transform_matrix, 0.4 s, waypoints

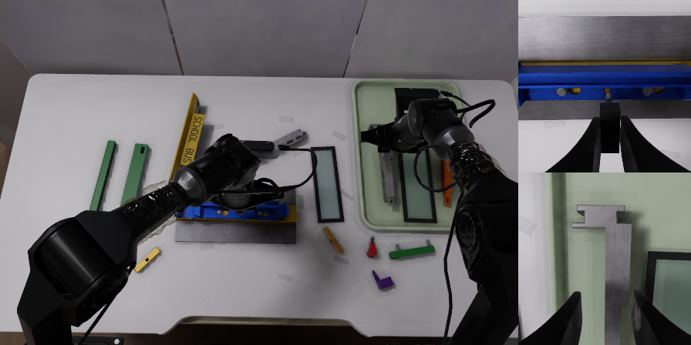R 445 -279 78, 24 1 -97, 2 -100 -1, 32. L 292 36 105, 0 -1 -100, 0 -100 1, 12. Camera 32 2 929, 37 0 -93, 2 -100 1
right matrix: 0.970 0.022 0.243 0.445 0.020 -1.000 0.013 -0.279 0.243 -0.008 -0.970 0.078; gripper: 0.032
left matrix: 1.000 -0.003 -0.003 0.292 -0.003 -1.000 -0.012 0.036 -0.003 0.012 -1.000 0.105; gripper: 0.012

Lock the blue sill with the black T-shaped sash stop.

right matrix: 0.965 0.005 0.262 0.451 0.005 -1.000 0.000 -0.286 0.262 0.002 -0.965 0.075; gripper: 0.033
left matrix: 1.000 -0.002 -0.003 0.292 -0.002 -1.000 -0.013 0.036 -0.003 0.013 -1.000 0.105; gripper: 0.000
